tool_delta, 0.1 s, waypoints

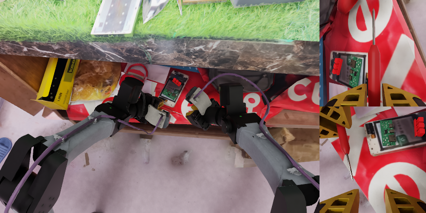R 112 688 254, -56 73 40, 61 4 79, 23. L 1 707 279, 67 67 33, -28 63 -73, 12. Camera 760, 0 93 37, 100 0 0

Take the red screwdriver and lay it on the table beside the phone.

R485540486475502522542 L490503491488494470488
